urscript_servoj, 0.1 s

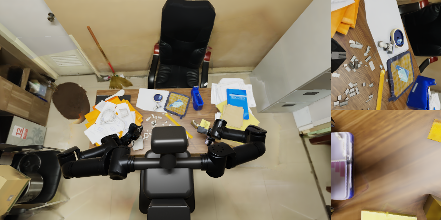R joints -45 -69 97 -116 -41 60 5, 210 -367 12, -4 -9 -100, 90 -43 0, 106. L joints 21 77 -37 -131 49 5 21, 285 194 142, 64 -45 -62, -58 -82 0, 0. Camera -36 10 1388, 35 0 -94, -2 -100 0
servoj([-0.7928, -1.2003, 1.6999, -2.0199, -0.7078, 1.0491, 0.0859]) # right
rq_move(0) # right
servoj([0.3708, 1.3518, -0.6518, -2.2859, 0.8566, 0.0944, 0.3588]) # left
rq_move(255) # left

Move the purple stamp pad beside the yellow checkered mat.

servoj([-0.7839, -1.1839, 1.7091, -1.9832, -0.6969, 1.0220, 0.1022]) # right
